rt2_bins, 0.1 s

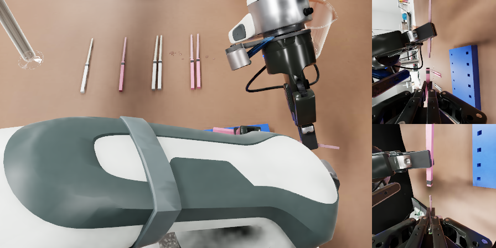R 309 -153 166, -75 -26 -61, 64 -6 -76, 4. L 311 -48 171, 88 4 -46, -47 4 -88, 6. Camera 6 0 706, 52 6 -85, 5 -100 -5

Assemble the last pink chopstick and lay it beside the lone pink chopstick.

0 128 130 127 127 128 129 255 128 127 128 128 128 128 255
